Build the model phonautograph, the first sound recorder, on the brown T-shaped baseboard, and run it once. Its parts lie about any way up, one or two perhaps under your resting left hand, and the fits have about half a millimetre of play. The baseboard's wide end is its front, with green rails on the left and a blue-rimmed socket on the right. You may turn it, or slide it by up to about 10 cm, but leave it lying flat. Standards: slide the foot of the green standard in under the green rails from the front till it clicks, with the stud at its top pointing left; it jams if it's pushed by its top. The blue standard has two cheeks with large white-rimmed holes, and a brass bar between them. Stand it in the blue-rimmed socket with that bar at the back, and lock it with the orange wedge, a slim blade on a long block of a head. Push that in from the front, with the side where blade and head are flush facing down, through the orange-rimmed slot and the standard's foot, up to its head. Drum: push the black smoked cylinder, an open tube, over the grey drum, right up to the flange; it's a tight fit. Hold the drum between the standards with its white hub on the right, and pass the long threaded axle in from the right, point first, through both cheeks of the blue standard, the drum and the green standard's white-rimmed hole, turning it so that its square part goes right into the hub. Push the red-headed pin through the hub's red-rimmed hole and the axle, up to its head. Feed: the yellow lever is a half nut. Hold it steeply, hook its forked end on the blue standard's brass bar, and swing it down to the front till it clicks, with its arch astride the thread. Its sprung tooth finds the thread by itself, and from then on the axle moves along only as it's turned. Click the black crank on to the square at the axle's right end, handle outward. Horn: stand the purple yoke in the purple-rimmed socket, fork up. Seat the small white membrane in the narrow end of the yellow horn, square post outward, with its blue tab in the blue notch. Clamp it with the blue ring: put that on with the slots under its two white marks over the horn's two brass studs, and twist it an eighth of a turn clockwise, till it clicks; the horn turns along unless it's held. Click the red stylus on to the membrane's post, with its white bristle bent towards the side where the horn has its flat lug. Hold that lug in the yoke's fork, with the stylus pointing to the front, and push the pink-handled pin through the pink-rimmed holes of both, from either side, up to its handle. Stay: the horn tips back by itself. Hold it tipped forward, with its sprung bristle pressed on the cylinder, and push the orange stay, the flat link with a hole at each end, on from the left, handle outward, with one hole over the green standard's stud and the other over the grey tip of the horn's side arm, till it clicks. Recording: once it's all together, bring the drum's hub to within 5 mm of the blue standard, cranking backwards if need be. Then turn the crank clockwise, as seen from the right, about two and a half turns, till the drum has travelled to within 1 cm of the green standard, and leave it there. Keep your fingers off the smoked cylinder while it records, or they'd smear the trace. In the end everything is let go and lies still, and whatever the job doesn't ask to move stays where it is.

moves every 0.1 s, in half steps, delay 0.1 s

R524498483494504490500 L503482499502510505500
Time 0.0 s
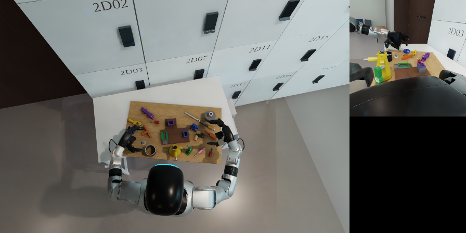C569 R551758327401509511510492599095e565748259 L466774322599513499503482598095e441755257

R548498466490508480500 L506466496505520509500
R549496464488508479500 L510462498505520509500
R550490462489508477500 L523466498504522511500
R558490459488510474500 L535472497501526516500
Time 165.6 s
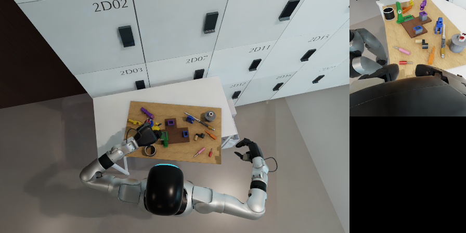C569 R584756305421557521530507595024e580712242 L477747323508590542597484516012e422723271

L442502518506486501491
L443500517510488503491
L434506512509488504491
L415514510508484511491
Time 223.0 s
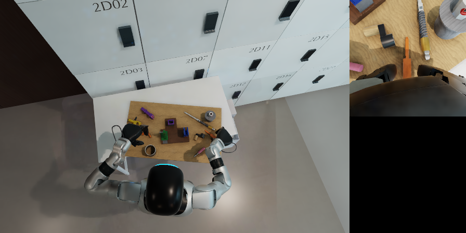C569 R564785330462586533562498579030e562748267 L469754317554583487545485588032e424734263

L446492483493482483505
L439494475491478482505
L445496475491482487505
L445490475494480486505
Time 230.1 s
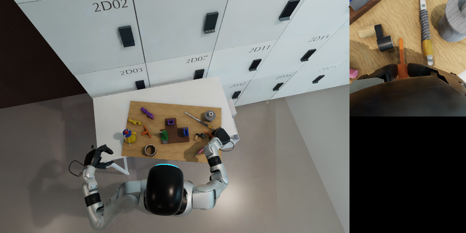C569 R562788332462587531560499580016e560748270 L431761296581557514485497599032e432738230

R506438523518490486490 L500500500500500500505
R505440527520488481490 L500500500500500500505
R507436530523484476490 L500500500500500500505
R507424537528480469490 L500500500500500500505
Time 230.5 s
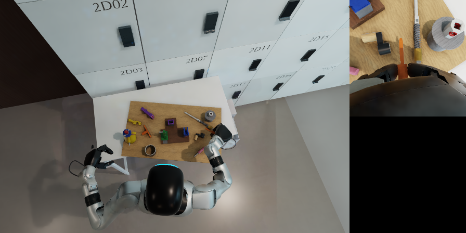C569 R563779335467587536554487583016e563746270 L431761296581557514485497599032e432738230

R504422538531480468490 L500500500500500500505
R499424535532480467490 L500500500500500500505
R498426532532480467490 L500500500500500500505
R494426530532480467490 L500500500500500500505
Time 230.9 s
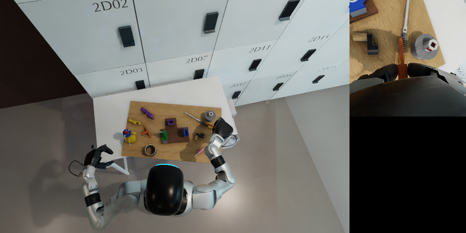C569 R563769340477586546540466585016e565743270 L431761296581557514485497599032e432738230

R490426529532478467490 L500500500500500500505
R486428524532478467490 L500500500500500500505
R484430523533478465490 L500500500500500500505
R480432519532478467490 L500500500500500500505
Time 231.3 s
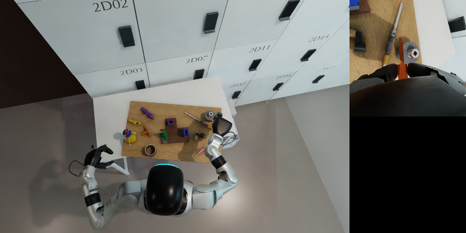C569 R561759344486581556520447582016e567741270 L431761296581557514485497599032e432738230

R478432518532478467490 L500500500500500500505
R473434514532478467490 L500500500500500500505
R471436510532478467490 L500500500500500500505
R468440507531478468490 L500500500500500500505
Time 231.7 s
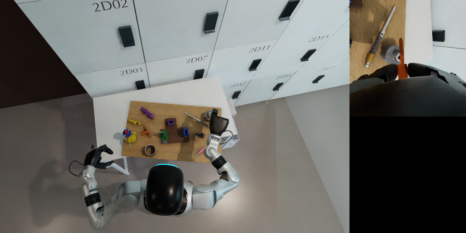C569 R556751346492574567498433574016e569739270 L431761296581557514485497599032e432738230

R466440506533478469490 L500500500500500500505
R463444502533476469490 L500500500500500500505
R461446499531476468490 L500500500500500500505
R458450495531476468490 L500500500500500500505
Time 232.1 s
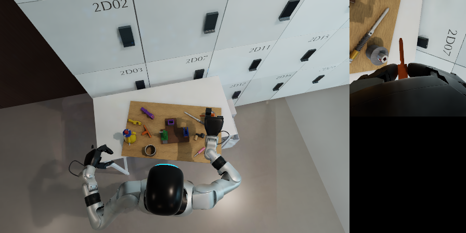C569 R550744347494564577475425561016e570738270 L431761296581557514485497599032e432738230

R454452493531476468490 L500500500500500500505
R456458490529476472490 L498476517498506495505
R457462488528476476490 L497450534498514490505
R469468491522482482490 L494444539499512488505
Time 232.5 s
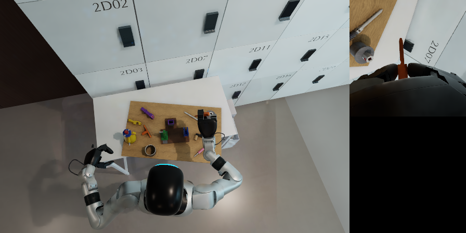C569 R542739345492553584454423544016e570737270 L432759297582557510489498599032e431737232

R469472490520482481490 L512458539498512486505
R469474487520482481490 L533468545499518484505
R469476487520482481490 L545472549497522483505
R467476486522482482490 L551476545494524484500
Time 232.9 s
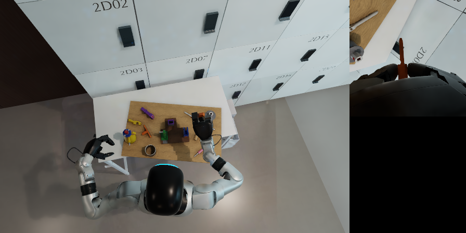C569 R536737343487546588442425531016e571736270 L435751306586551501500498600032e426736241

R466478483522480482490 L557478543494524486500
R469480482520480483490 L559478542495524488500
R468484480520480483490 L562478537494526490500
R466486479520480483490 L566476534493526492500
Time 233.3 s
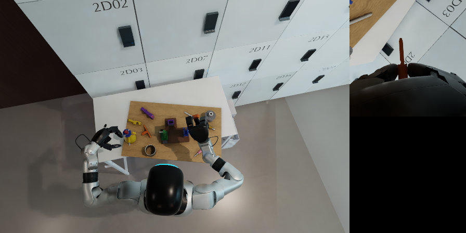C569 R529736340480540590431429516016e571736270 L445746314588545487515499599032e423735252

R466486479520480483490 L564476533494526495500
R467490477520478483490 L566476530493526496500
R466492474520476483490 L567476526491528500500
R469494476517480484490 L561478521493524501500
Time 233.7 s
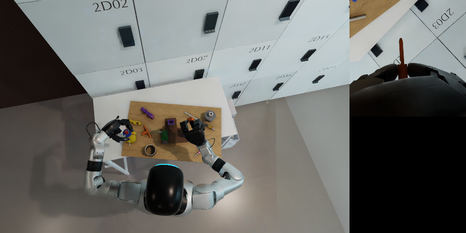C569 R523736335472534590423436500016e571736270 L457741320586543471532500595032e423733264

R470498474518480482490 L563478517493524505496
R468500471518478482490 L565476516494526508500
R470500474517478484490 L559476516496524509500
R471504473517476484490 L561480512496524513500
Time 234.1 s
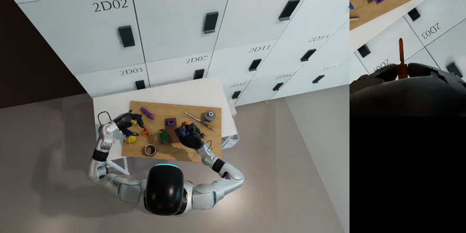C569 R516738330463530588418445484016e571735270 L469735323578544456548503588032e426730276

R469508467517474484490 L566480510497524516500
R474506472515478487490 L556482508499520515500
R473510469516476486490 L558488504499520520500
R467516462517472484490 L565486503503524526500
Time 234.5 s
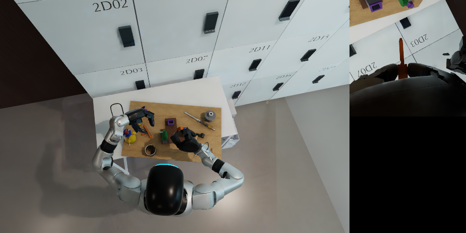C569 R511740324453527584417454468016e571735270 L480732323567550444560508579032e431726286

R476510471513478486490 L551486505504518520500
R475514470513476486490 L547498500502516523500
R474518467513474486490 L550500498506518525500
R479516474512480490490 L545494500507516521500
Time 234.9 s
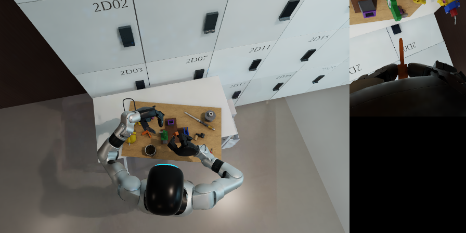C569 R506744318443526578420465452016e571736271 L490731323551558437569515570032e437723293

R483514485509484491490 L531508500506510519500
R483510494508486493490 L530514499506510516500
R484510497508486493490 L533512496508512515500
R487508498507488495490 L527508500509510513500
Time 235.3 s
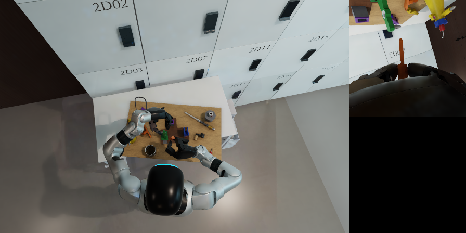C569 R502748314436526572424472442016e569736272 L496733321539564433574522564032e443721298

R495502502504494497490 L517508502507506508500
R498496504 L513506502507504504500
R500492504 L510504503506502501500
R502490505 L511506501506502501500
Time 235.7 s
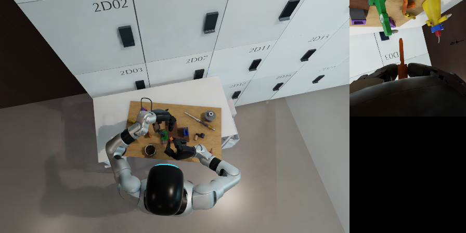C569 R501749314433527570425475438016e568737273 L499736320533566433575525561032e445721299

R502490505 L511506501506502501500
R502490505 L510506503506502501500
R502490505 L507500504506502501500
R502492505 L506496505506500501500
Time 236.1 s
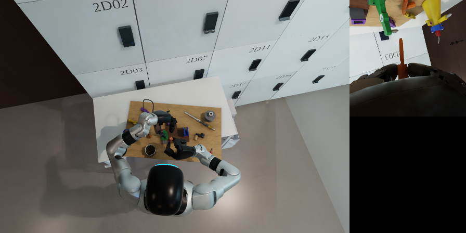C569 R501749314433527570425475438016e568737274 L500739319532566432576526560032e445722299

R501494503e501492507 L504492506506500501500
L504490506507500499500
L504490506507500499500
R501504498 L504490506507500499500
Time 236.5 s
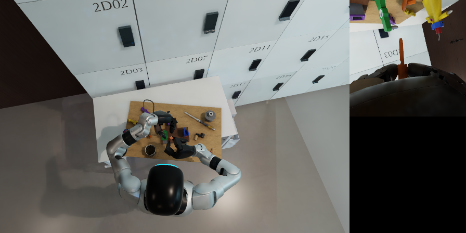C569 R501748314433525570426476438016e568736274 L500739319531567432576526560032e445722299

L504490506
L503492504
L503496504
hold
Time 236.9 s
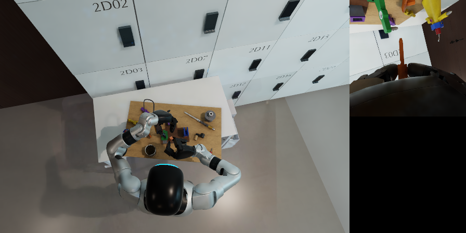C569 R501748314433526570426475438016e568736274 L500738320531568434576524561032e446722299

hold
hold
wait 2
L504506495501500498500
L508514488502500496500
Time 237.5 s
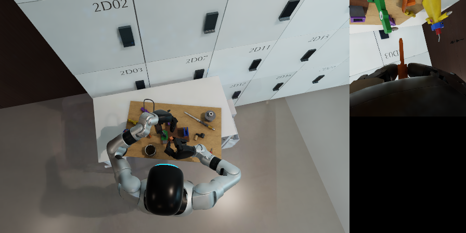C569 R501748314433526570425475438016e568736274 L500738320531569434576524561032e446722299

L510520485503500495500
L510520485
L510518489502500496500
L508516488502500496500
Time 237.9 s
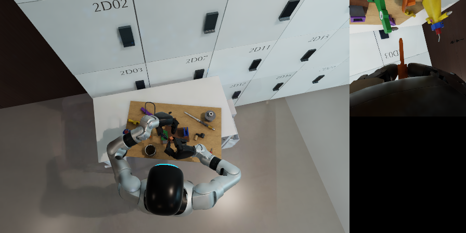C569 R501748314433526570425475438016e568736274 L502741318533569436576520561032e445725298

L506518487
L506516487500500496500
L505516489
L504512493
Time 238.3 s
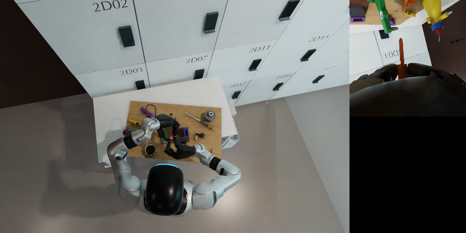C569 R501748314433526570425475438016e568736274 L503743317535569436577518562032e445727297

L502506496
L500504496
L499504497
L499504497
L499504497
L499504497
hold
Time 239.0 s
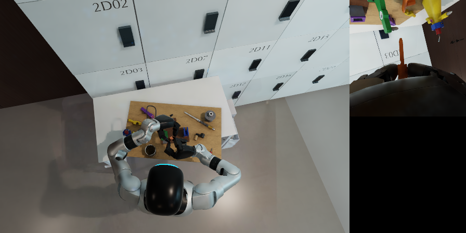C569 R501748314433526570425475438016e568736274 L504744316535569436577517562032e445728297

hold
hold
hold
L500500500500500500470
L500500500502500501470
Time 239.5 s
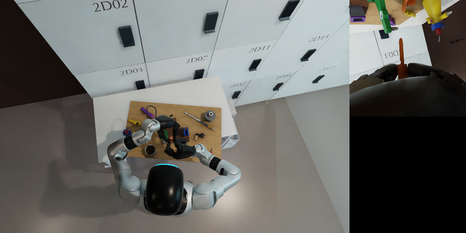C569 R501748314433526570425475438016e568736274 L504744316535568436577518561027e445728297

L500500500502500501481
L502500501500500500491
L502500501500502500491
L500498500500502500491
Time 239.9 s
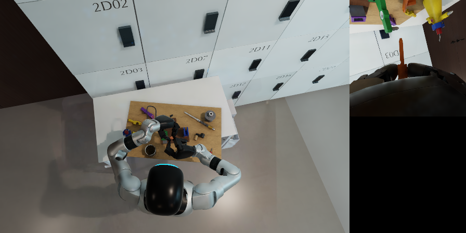C569 R501748314434526570425475439016e568736274 L503744316535569436577518561013e445728297

hold
hold
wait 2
R500500500502498501514
R500500500500500500514
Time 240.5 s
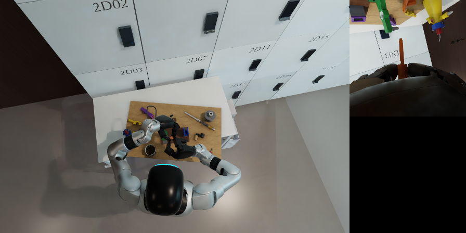C569 R501748314434526570425475438016e568736274 L503744316534569436577518561013e445728297

R499500502500500500510
R499500502500500500507
R499500502500500500505
hold
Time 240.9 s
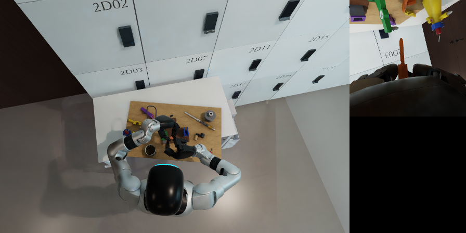C569 R501748314433525570426475438023e568736274 L503744316534569436577518561013e445727297

hold
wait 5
R513494486
R524490474
R536486468
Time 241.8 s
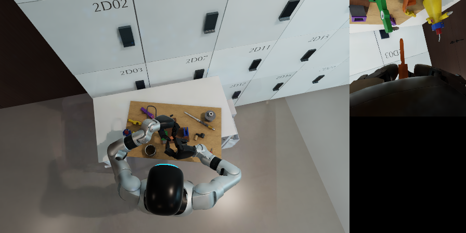C569 R502748313433526570426475438024e569735273 L503744316535569436577518561013e445727297

R540484473
R558482482
R568482489
R555486496
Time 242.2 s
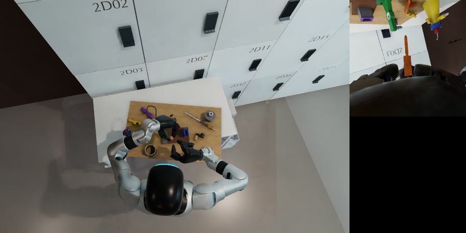C569 R510746309433526569426476437024e574730268 L504744316535569436577518561013e445727297

R545486495
R541488493
R543488494
R536490495
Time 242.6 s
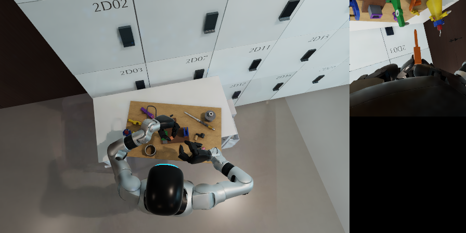C569 R518743308433525569426475437024e577726265 L503744316534569436577518561013e445727297

R524494496
R520496496
R520496496
R521496497
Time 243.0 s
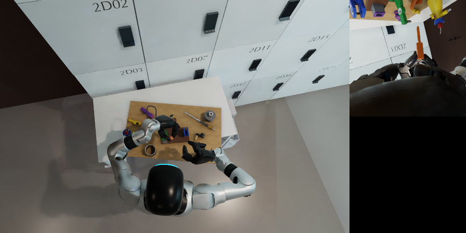C569 R522741307432524569427475437024e578723263 L503744316534569436577518561013e445727297

R521496497
R521496497
R521496497
R514500498
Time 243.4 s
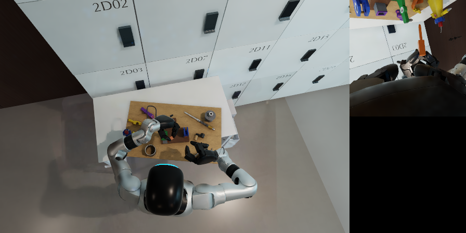C569 R524740307432524569427475437024e579721262 L503744316534569436577518561013e445727297

R512502499
R507504499
R507504499
R506504501
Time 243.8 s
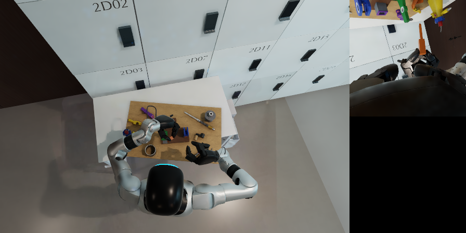C569 R525740306432524569427475437024e579721261 L503744316534569436577518561013e445727297

R506504501
R506502501
R504502502
hold
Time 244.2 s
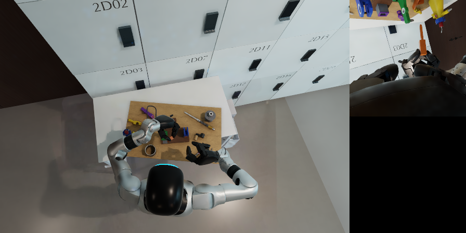C569 R526740306433525570426475438024e579720261 L503744316534569436577518561013e445727297

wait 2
L488504497504502515491
L478508491507502530491
L482536496517504537491
L491560500524504536491
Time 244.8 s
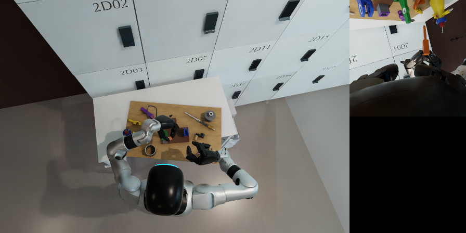C569 R526740307433525570426475438024e579720261 L502744315527574438576523561013e445725298

L504578506532508531491
L512578508537510529491
L517578506539514526491
L520574505540514524491
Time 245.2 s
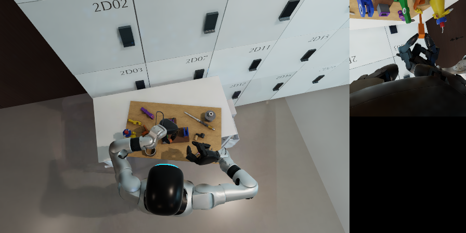C569 R526740307433525570426475438024e579720261 L503757316509587452575526561013e448726299

L522566504541516520491
L524560501540518519491
R496490527492506507500 L524552501541518516491
R489480555485514513500 L523546498539520515491
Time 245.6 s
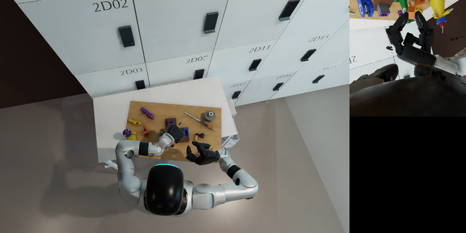C569 R526740307433525570426474438024e579721261 L508768315494596472579521558013e455730300

R490482553485512513500 L515532501529514510491
R496490558482518509500e492520516 L517526497528514507491
R502496570481524506500e490522520 L520524496529516505491
R503494566484522506500 L521522493527516504491
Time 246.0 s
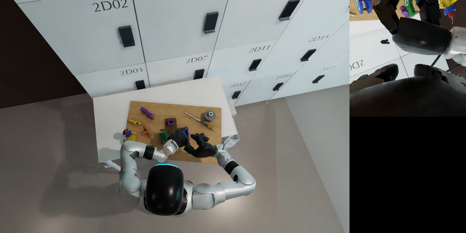C569 R524738317439528574422464449024e578723265 L512773314488599491584515553013e460732300

R505492572486524506500 L522522491529518505491
R505494576482526509500 L525522490530520503491
R504494564485522508500 L522520491525518503491
R505496567483524507493 L524518487526520502491
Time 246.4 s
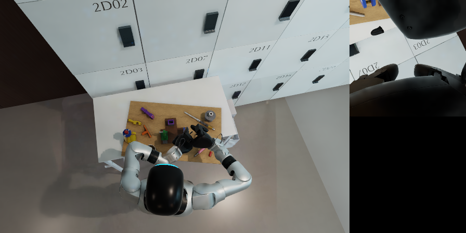C569 R525738329448534578417456465024e575726269 L517776312486599508589509545013e465735299

R506494574482528509493 L528518485530522503491
R503492562485522508495 L523516485524520501491
R503492562484524510492 L523516485526522502491
R501494572481528511493 L526518484529526501491
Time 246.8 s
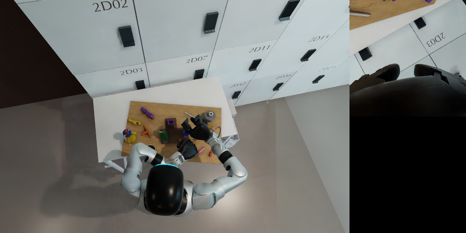C569 R525739340458542581416449483020e572728274 L521778310487596524594504535013e470737298

R498490555487522509495 L522514486524520501491
R502492555485524508494 L519516489524522501491
R499492562481526511495 L522520486527526500491
R492494572477530515494 L520532492526528502491
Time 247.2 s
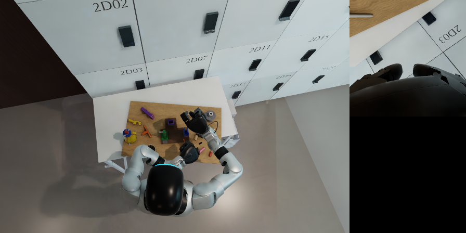C569 R525741349468550580417444502014e568729279 L525780309491592539597499523013e473739296

R496498572475534515495 L511538501522526504491
R492502563472532515490 L499538506513518504491
R488504556472532515493 L492536507506512505491
R484508546472530515500 L489526504500506504491
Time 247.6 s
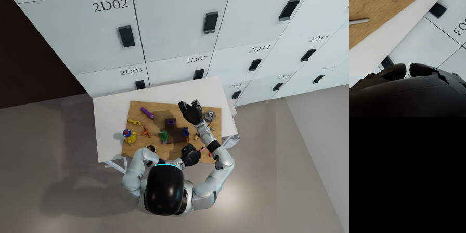C569 R522743360478562575425440527002e560731286 L528785309497586550599497510013e473742294

R481510540472528515500 L494516499
R482512533470528516500 L498510495
R475516528470526516500 L498508495
R473520518468524515500 L499508493
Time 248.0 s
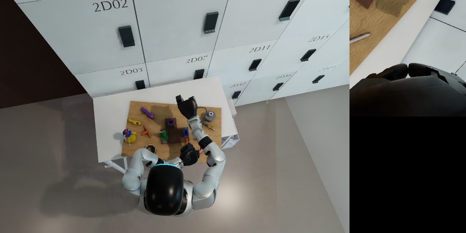C569 R518748366483574565437441551000e551732291 L527787310497586551600499509013e472743293

R473524514469526514500 L499508493
R469528505469524514500 L498506495
R465530499467522513500 L499504497
R465534490467520513500
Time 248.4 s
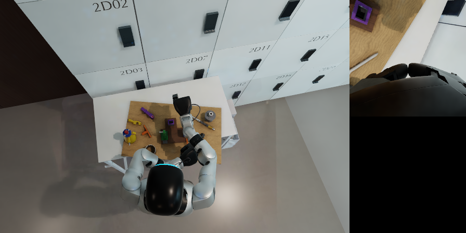C569 R513755367484586549452450572000e542733293 L527787310497586550600499509013e472743293

R462536486467518513500
R460542478465518512500
R464544473466518510500
R463548466467514508500
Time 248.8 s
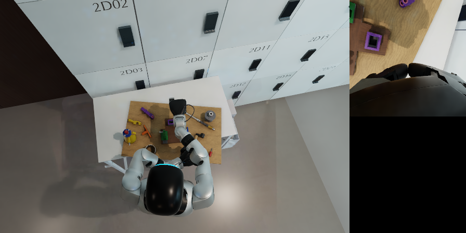C569 R507765363481594529466466588000e533733294 L526788310496587550600499508013e472743293

R471544468472512507500
R475532474479508506500
R479526479485506504500
R484522483488502503500
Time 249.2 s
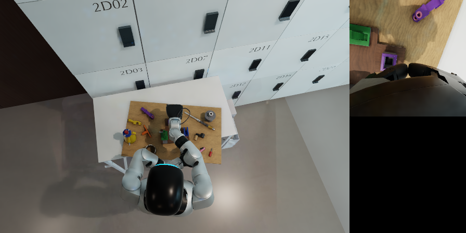C569 R502774357477596513475481595000e527734293 L527788310496587550600499508013e472743293

R486518487491500500500
R487512489496498500500
R487510491498498499500
R485506495498496499500
